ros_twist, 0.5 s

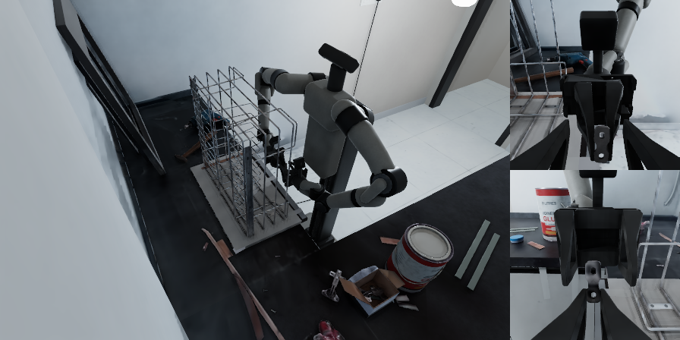R 174 -15 143, 0 100 0, 100 0 0, 11. L 178 -2 166, -1 -100 1, -100 1 -1, 44. Camera 730 748 1033, -34 -63 -70, -88 47 0

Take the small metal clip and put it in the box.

right_twist: {linear: {x: 0.000, y: 0.004, z: 0.003}, angular: {x: 0.01, y: 0.00, z: 0.00}}
right_gripper: {position: 0.009}
left_twist: {linear: {x: 0.000, y: 0.000, z: 0.000}, angular: {x: 0.00, y: 0.00, z: 0.00}}
left_gripper: {position: 0.044}
